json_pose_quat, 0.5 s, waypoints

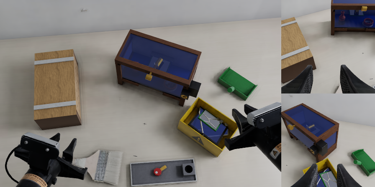R 260 -236 275, 85 22 -47, 25 -97 -1, 25. L 258 181 225, 79 -35 -51, -43 -90 -5, 36. Camera 4 33 950, 44 -6 -89, -13 -99 0
{"right": {"position": [0.260, -0.236, 0.275], "rotation": [0.066, -0.852, -0.105, -0.509], "gripper": 0.025}, "left": {"position": [0.258, 0.181, 0.225], "rotation": [0.088, 0.845, -0.204, 0.486], "gripper": 0.036}}

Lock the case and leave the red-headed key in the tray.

{"right": {"gripper": 0.026}, "left": {"position": [0.257, 0.226, 0.282], "rotation": [0.063, 0.846, -0.129, 0.513]}}
